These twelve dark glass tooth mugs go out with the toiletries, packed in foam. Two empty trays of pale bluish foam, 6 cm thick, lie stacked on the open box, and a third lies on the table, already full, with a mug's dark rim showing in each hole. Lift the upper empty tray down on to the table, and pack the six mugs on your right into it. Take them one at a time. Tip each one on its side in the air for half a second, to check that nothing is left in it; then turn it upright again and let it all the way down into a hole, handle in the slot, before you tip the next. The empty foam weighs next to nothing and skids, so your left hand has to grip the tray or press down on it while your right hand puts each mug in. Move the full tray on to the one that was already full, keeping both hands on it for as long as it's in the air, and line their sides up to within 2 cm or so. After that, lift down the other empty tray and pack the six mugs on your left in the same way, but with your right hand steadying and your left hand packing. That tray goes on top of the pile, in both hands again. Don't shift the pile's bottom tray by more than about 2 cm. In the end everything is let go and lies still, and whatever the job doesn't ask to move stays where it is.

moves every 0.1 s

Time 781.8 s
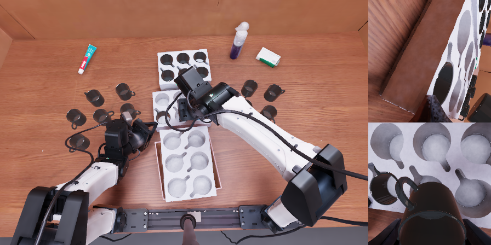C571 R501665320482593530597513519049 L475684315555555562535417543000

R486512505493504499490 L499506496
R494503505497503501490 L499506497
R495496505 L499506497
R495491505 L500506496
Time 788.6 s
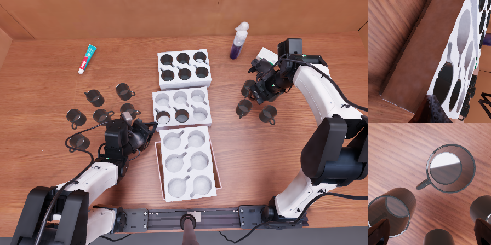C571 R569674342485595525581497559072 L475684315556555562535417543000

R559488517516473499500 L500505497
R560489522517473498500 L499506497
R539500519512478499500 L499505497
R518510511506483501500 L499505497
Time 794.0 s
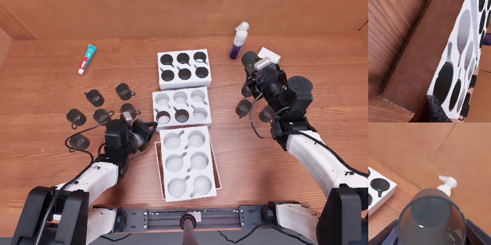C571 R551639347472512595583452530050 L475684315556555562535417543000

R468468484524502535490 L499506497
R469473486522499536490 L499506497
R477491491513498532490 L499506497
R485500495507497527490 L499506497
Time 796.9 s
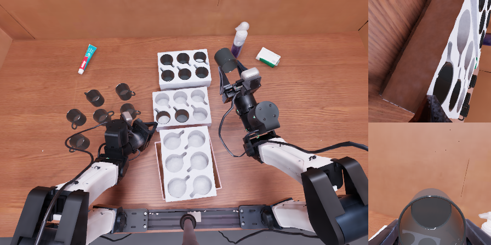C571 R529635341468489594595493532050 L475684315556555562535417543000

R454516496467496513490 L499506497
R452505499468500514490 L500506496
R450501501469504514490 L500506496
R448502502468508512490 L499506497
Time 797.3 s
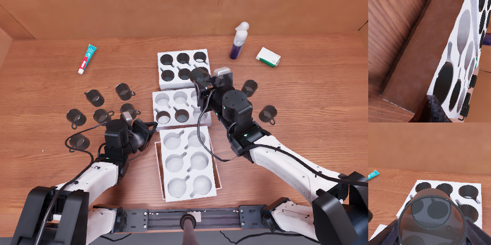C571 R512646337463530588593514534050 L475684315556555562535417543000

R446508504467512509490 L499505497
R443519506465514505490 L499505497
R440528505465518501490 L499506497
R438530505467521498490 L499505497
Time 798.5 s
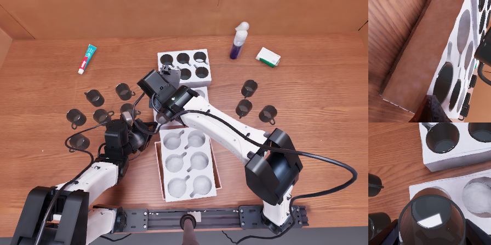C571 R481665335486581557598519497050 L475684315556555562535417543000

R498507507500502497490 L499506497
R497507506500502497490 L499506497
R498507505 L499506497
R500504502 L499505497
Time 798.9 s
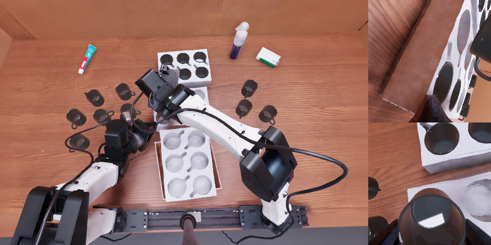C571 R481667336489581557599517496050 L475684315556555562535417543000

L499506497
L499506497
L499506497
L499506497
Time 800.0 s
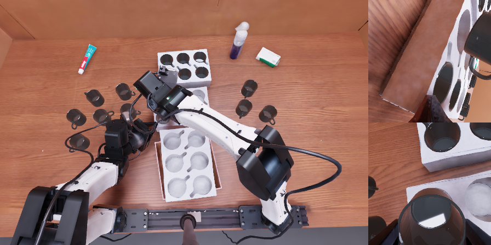C571 R480668336490582557599515496050 L475684315556555562535417543000

R499509500499499499490 L499506497
R501510499 L499506497
R503512498498499497490 L499505497
R503512498498499497490 L499505497
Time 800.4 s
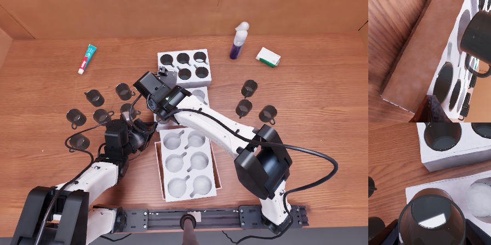C571 R480670336490582557599515496050 L475684315556555562535417543000

R504513497498499497490 L499505497
R504514497498499497490 L499506497
R504514497497499497490 L499506497
R503515498494499496490 L499506497
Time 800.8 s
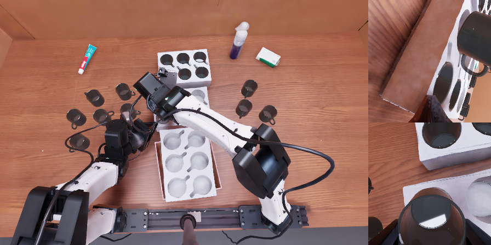C571 R480671336491583556599513495050 L475684315556555562535417543000

R503516500490499494490 L499506497
R501515501488499493490 L499506497
R498516501487499493490 L499506497
R497518502486499493490 L499506497
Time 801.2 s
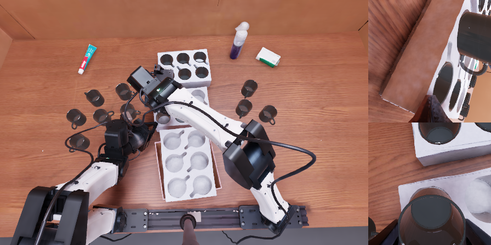C571 R479672337499588548600504495050 L475684315556555562535417543000

R495521504486499492490 L499506497
R495524504488499495490 L499506497
R495527504491499497490 L499506497
R498520501493499499490 L499505497
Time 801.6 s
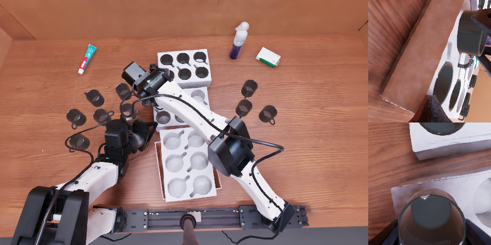C571 R478678338507592538600495495050 L475684315556555562535417543000

R499511500496499501490 L499505497
R500505500497499502490 L499505497
R500503499497499502490 L499506497
R500503499497499502490 L499505497
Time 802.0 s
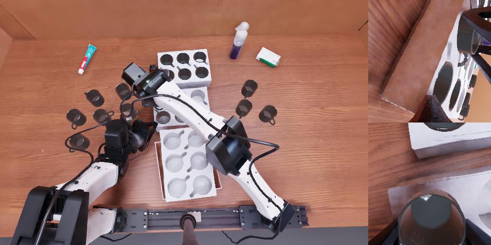C571 R478679339507592537600494495050 L475684315556555562535417543000

R500503499497499502490 L500506497
R500503499 L500506497
R500502499 L499505497
R500502499 L499506497
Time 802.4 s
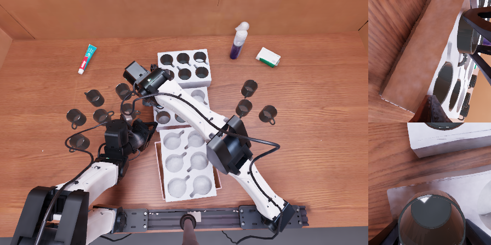C571 R478680339506593536600496494050 L475684315556555562535417543000

L499505497
R500502499 L499505497
L499505497
L499505497
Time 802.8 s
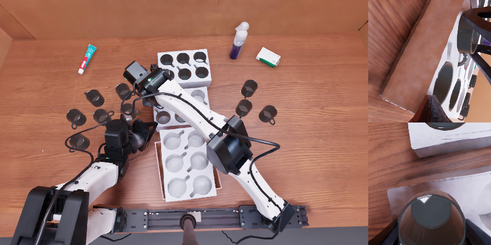C571 R478680339505593536600496495050 L475684315556555562535417543000

L499505497
L499505497
L499505497
L499505497
R501501499500500499514 L499505497
R501501499500500499512 L499505497
R501501499500500499508 L499505497
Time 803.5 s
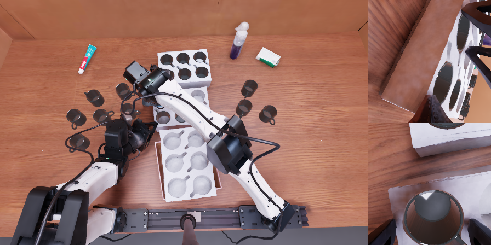C571 R478680339505594535600497495062 L475684315556555562535417543000

L499505497
L499505497
L499506497
R502491501502501501500 L499505497
R502482501503501502500 L499505497
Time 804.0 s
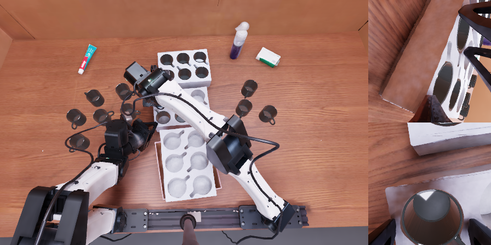C571 R478681338505594535600496495062 L475684315556555562535417543000

R517473504503500503500 L499505497
R532465507504499503500 L499505497
R555465511502498502500 L499506497
R569466517502498502500 L499505497
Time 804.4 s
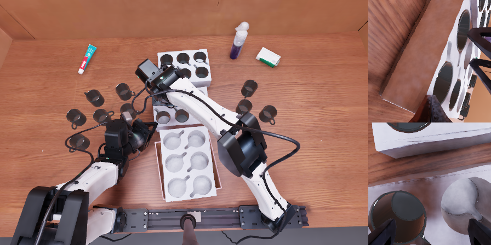C571 R489678339505594534600496495062 L475684315556555562535417543000

R575472518501497501500 L499505497
R574477515500496501500 L499505497
R570480513500495501500 L499505497
R568481512501494501500 L499505497
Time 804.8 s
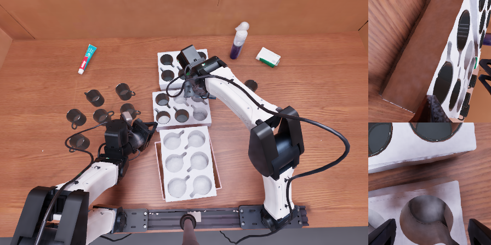C571 R516677344507595531600495494062 L475684315556555562535417543000

R568480513501494502512 L499505497
R569480513501495502512 L499505497
R569480514502495502506 L499505497
R568481513502495502500 L499505497
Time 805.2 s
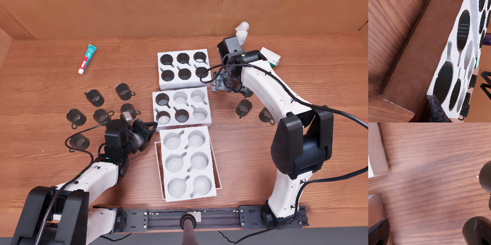C571 R542676348507596528600494493073 L475684315556555562535417543000

R567481513503495502500 L499505497
R567481513503495502500 L500506497
R545489509502495502500 L500505497
R523495507501494502500 L499505497
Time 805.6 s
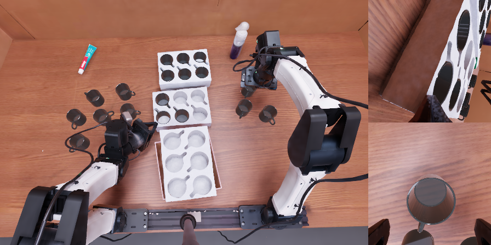C571 R564676351508596526599495491073 L475684315556555562535417543000

R503495505501494502500 L499505497
R495494505501495502500 L499505497
R495494505501497502500 L499505497
R496494505 L499505497
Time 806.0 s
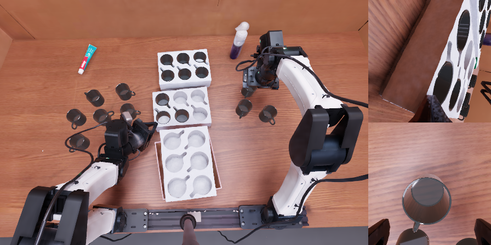C571 R565676351506596526600495495073 L475684315556555562535417543000

R496494506 L499505497
R497494506 L499505497
R497494506 L499505497
R498496504 L499505497
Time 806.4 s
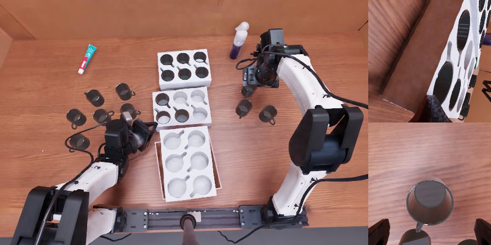C571 R564675352505596527600496496073 L475684315556555562535417543000

R499499502 L499505497
L499505497
L499505497
L499505497
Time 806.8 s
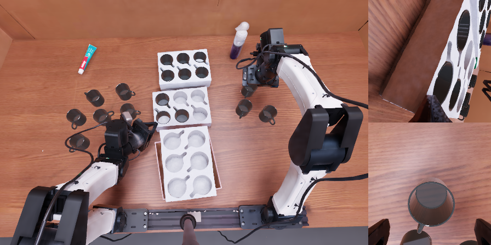C571 R564675352504596527600497497073 L475684315556555562535417543000

L499505497
L499505497
R500512504498500500500 L499505497
R499525509496499499500 L499505497
R499533507493499499500 L499505497
R500534502493499499500 L499505497
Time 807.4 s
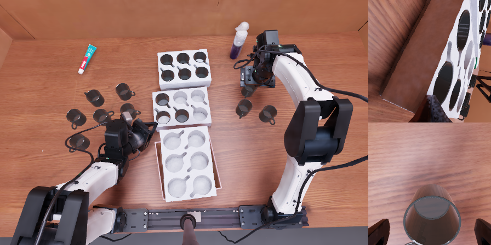C571 R564683354504597522600496497073 L475684315556555562535417543000

R501518500496500500500 L499505497
R501505501 L499505497
R500498502 L499505497
R500498502 L499505497
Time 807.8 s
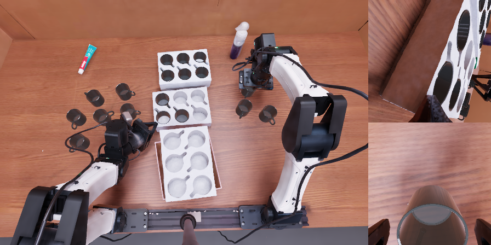C571 R564686354504598519600496498073 L475684315556555562535417543000

L499505497
L499506497
L499505497
L499505497
R500499500501500500464 L499505497
R500499500501500500464 L499505497
R500499500500500500483 L499505497
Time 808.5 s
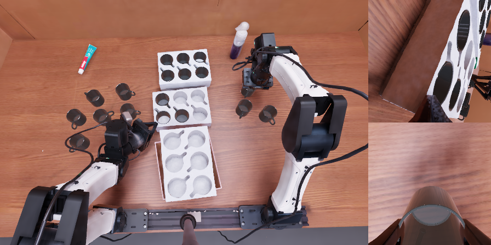C571 R564686355504598520600496498047 L475684315556555562535417543000

R500500499500500500491 L499505497
R500500499500500500491 L499505497
R500499499500500500491 L499505497
R500487499503500500490 L499505497
R500474500506500500490 L499505497
R496452498516498500490 L499505497
R492430497526496501490 L499505497
R484422491535492501490 L500505497
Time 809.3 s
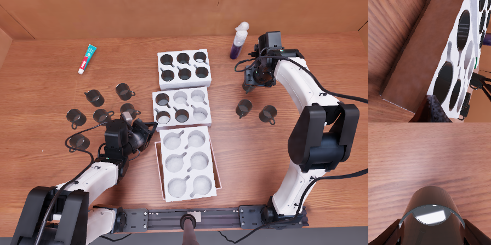C571 R563674356503592539600497499047 L475684315556555562535417543000

R476429487539488501490 L500505497
R470451478537485499490 L499505497
R469470473534484498490 L499505497
R469480472532484498490 L499505497
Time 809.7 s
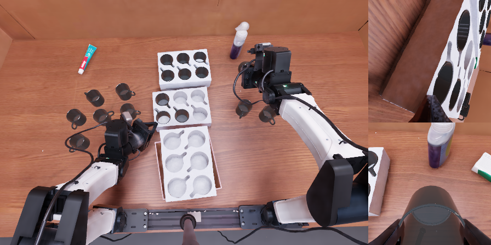C571 R555656354496566575599495510047 L475684315556555562535417543000

R469482472533485498490 L499505497
R469480474534486498490 L499505497
R469482473534486498490 L499505497
R469484474534487499490 L499505497
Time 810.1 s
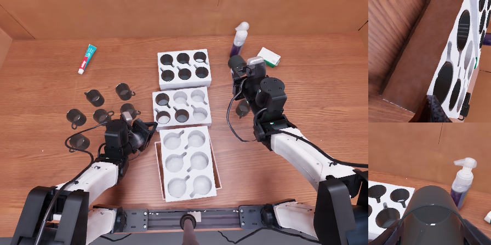C571 R543645348480518596597486522047 L475684315556555562535417543000

R469486474534488499490 L499505497
R473496479526490499490 L499505497
R478512484517493497490 L499505497
R487517490506496497490 L499505497
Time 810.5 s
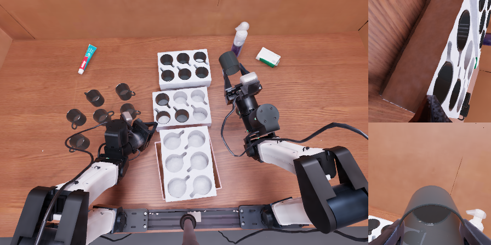C571 R534638342470482594594478525047 L475684315556555562535417543000

R493515494500498497490 L499505497
R498511496 L499505497
R499508496 L499505497
R499508496 L499505497
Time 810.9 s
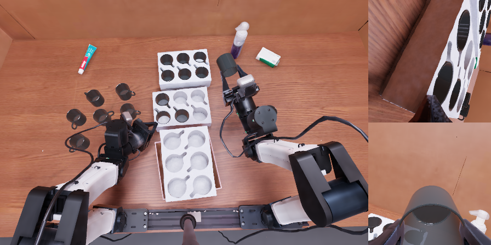C571 R533639342469482593594476526047 L475684315556555562535417543000

R499508496 L499505497
R499507497 L499505497
R499504498 L499505497
R500503499 L499505497
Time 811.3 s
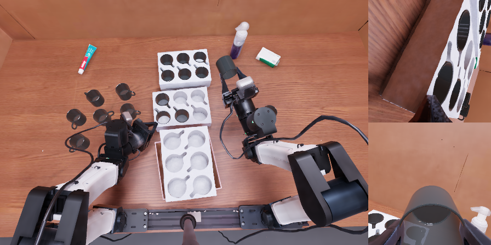C571 R533641341469483593593476527047 L475684315556555562535417543000

L499505497
L499505497
L499505497
L499505497
R492504500494498496490 L499505497
R484508499488496492490 L499505497
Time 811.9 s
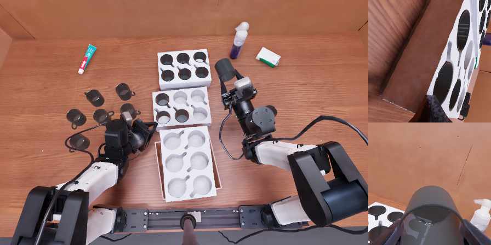C571 R532648341467494594592475530047 L475684315556555562535417543000

R471504497482492485490 L499505497
R463485498483489483490 L499505497
R457472501485486482490 L499505497
R455469504486485482490 L499505497
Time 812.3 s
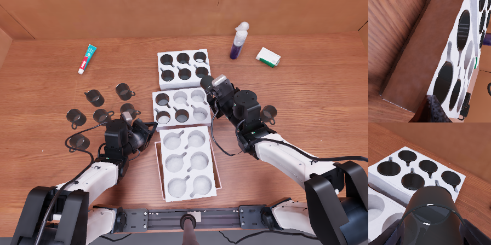C571 R520659338460539583580471552047 L475684315556555562535417543000

R455474504485484481490 L499505497
R455479505484483481490 L499505497
R454489507482482480490 L499505497
R454498506480481479490 L499505497
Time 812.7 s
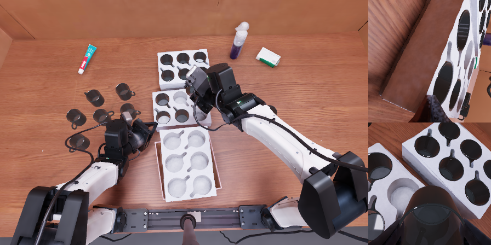C571 R508659337460568561564473572047 L475684315556555562535417543000

R460504507483483483490 L499505497
R466507509487486487490 L499505497
R479508508493491492490 L499505497
R487508508497495496490 L499505497
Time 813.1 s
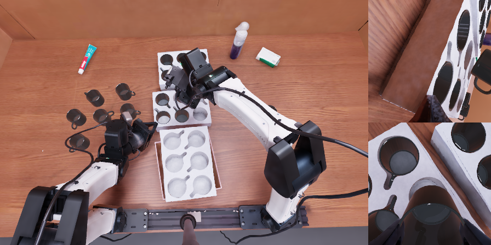C571 R498668338469588536546481587047 L475684315556555562535417543000

R494499506 L499505497
R495491506 L499505497
R496488506 L499505497
R496489505 L499505497
R496489505 L499505497
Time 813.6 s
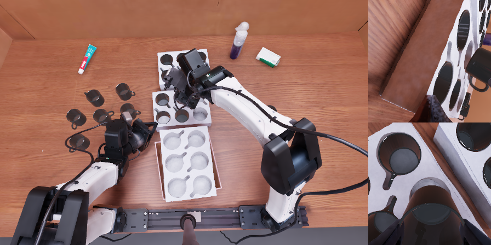C571 R497669338469589535545481587047 L475684315556555562535417543000

R496489505 L500505497
R496491505 L499505497
R498495502 L499505497
L499505497
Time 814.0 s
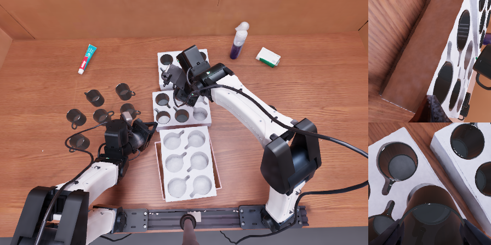C571 R496667339468588536545480587047 L475684315556555562535417543000

L499506497
L499505497
L499505497
L499505497
R498502500 L499505497
R496505499499499500490 L499505497
R496507499 L499505497
R497506500499499500490 L499505497
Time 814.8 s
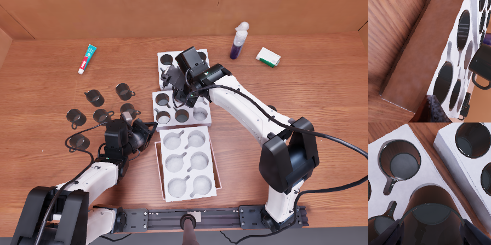C571 R496669339469588535544481588047 L475684315556555562535417543000

R498505501499500500490 L499505497
R499506501499500500490 L499505497
R500506500499500499490 L499505497
R502506500 L499505497
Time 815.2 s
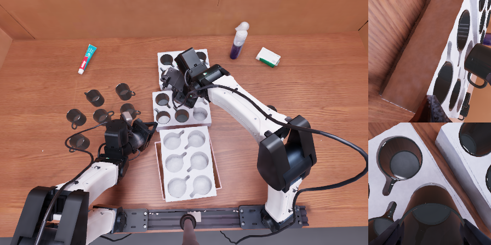C571 R496670339469589534544482588047 L475684315556555562535417543000

R502506499498500499490 L499505497
R502509498 L499505497
R502511498 L499505497
R502512498497500498490 L500505497
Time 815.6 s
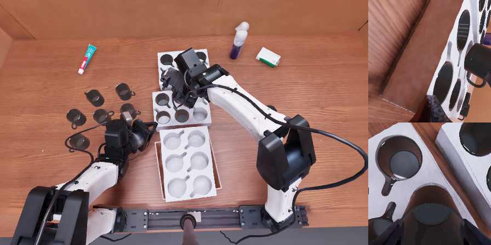C571 R496671339470589533544482588047 L475684315556555562535417543000

R502514498494500497490 L500505497
R502515499492500496490 L499505497
R501515499490500494490 L499505497
R500515500488500493490 L499505497
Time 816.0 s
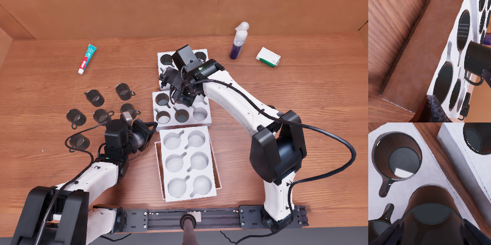C571 R495673340473592529543485589047 L475684315556555562535417543000

R499517503487501492490 L499505497
R498519504487501491490 L499505497
R498523504489501493490 L499505497
R497523504493501496490 L499505497
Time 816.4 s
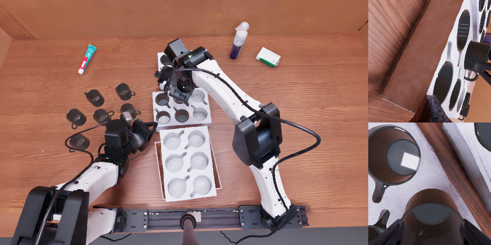C571 R494678342482597514542494591047 L475684315556555562535417543000

R499517502496501498490 L499505497
R500508500 L499505497
L499505497
L499505497
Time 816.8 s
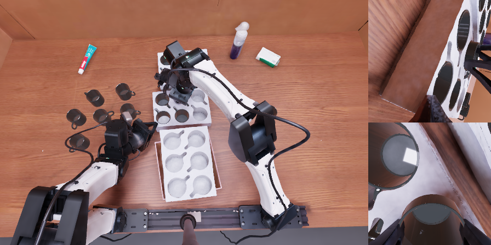C571 R494681342484598512542496591047 L475684315556555562535417543000

L499505497
L499505497
L499505497
L499505497
L499505497
L499505497
L499505497
L499505497
L499505497
R500500500500500500515 L499505497
R500500500500500500515 L499505497
R500500501500500500510 L499505497
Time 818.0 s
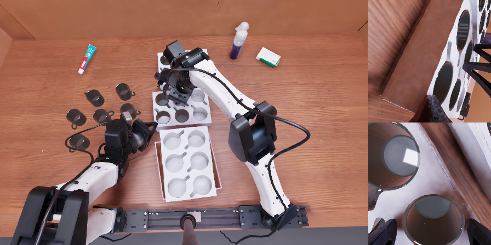C571 R494681342483598511542497591060 L475684315556555562535417543000

L499505497
L499505497
R501502500 L499505497
R501494500501500500500 L499505497
R501485500503500501500 L499505497
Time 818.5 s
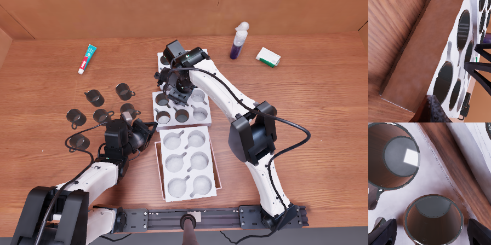C571 R494680342483598512542497591060 L475684315556555562535417543000

R518478499506492500500 L499505497
R534471497510485499500 L499505497
R557470494512476495500 L499505497
R574471495513469492500 L499505497
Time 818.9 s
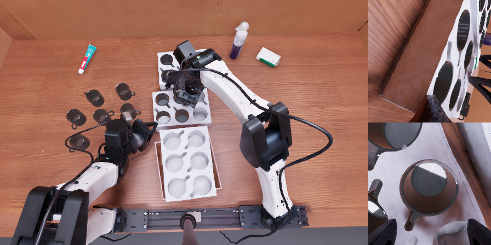C571 R503677339482597514530492595060 L475684315556555562535417543000

R582479494512465489500 L499505497
R583487492511462486500 L499505497
R582491490509462485500 L499505497
R581491489508461485500 L499505497
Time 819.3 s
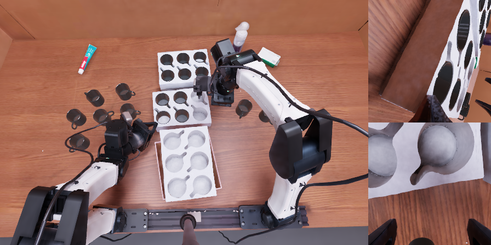C571 R526674337487598515503485599060 L475684315556555562535417543000

R581490490507462485513 L499505497
R581491489506462484513 L500505497
R559499490503470487506 L500505497
R536508491500477490500 L499505497
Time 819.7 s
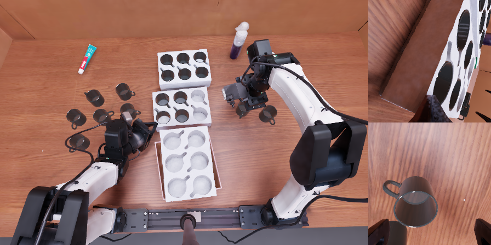C571 R552673335493599515470483594073 L475684315556555562535417543000

R517507493499485494500 L499505497
R508505493499490496500 L499505497
R506504493499494497500 L499505497
R506504493499496497500 L499505497
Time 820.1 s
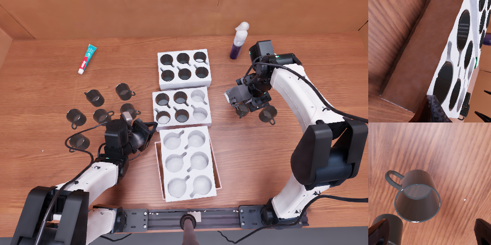C571 R553674334494599515461484591073 L475684315556555562535417543000

R506504493499497497500 L499505497
R506504493499498497500 L499505497
R505502495 L499505497
R504499497 L499505497
